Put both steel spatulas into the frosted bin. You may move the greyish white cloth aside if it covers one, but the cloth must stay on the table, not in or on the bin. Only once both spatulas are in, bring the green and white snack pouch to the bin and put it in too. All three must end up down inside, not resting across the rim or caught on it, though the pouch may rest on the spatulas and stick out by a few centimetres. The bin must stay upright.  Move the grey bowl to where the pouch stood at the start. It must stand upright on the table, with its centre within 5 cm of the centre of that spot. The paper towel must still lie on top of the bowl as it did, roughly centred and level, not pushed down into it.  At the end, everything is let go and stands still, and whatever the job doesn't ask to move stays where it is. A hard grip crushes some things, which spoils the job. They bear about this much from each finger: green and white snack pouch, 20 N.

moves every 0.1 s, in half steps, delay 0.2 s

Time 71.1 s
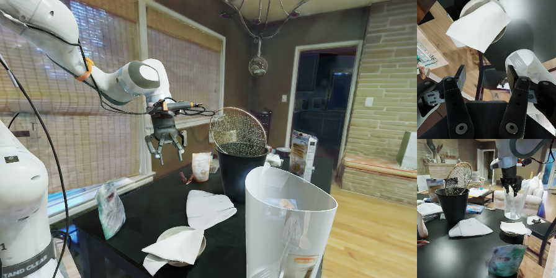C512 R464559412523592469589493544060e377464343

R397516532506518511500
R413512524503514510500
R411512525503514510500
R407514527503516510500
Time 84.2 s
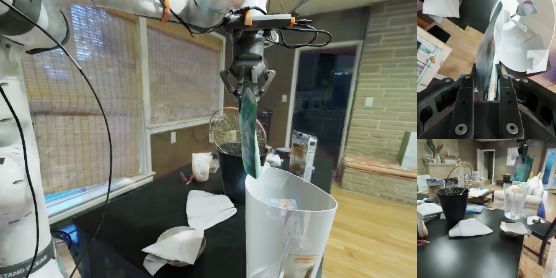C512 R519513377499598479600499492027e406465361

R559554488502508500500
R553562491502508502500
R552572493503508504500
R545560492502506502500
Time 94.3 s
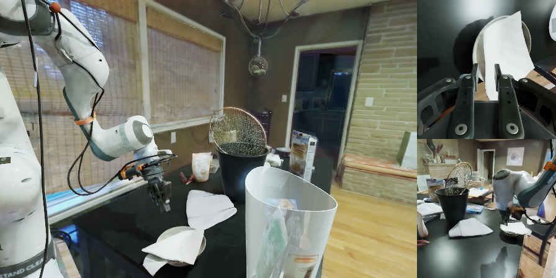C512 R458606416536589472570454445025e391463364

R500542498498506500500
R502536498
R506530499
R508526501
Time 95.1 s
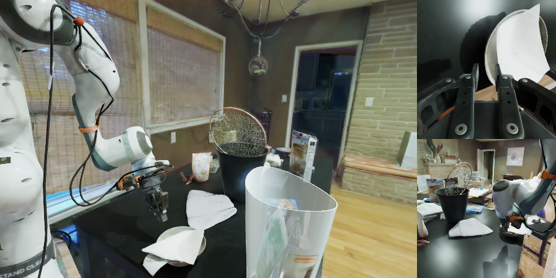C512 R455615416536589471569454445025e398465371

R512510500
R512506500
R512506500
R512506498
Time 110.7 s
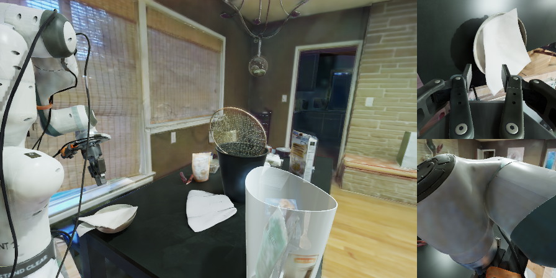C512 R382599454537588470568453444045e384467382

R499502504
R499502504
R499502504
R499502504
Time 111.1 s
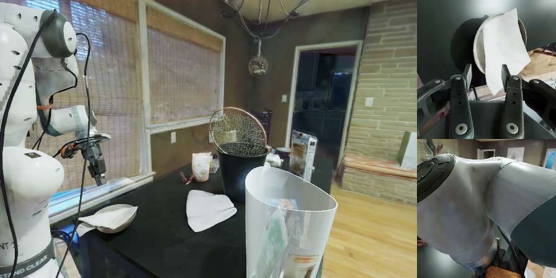C512 R382599454537588470568453444045e384467382

R499502504
hold
hold
hold
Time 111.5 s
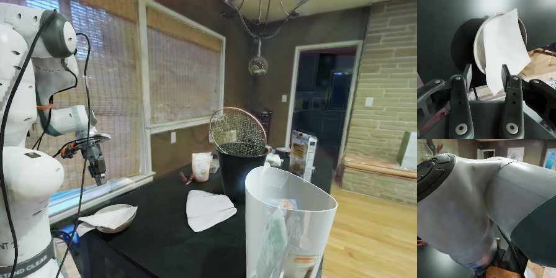C512 R382599454537588470568453444045e384467382

done
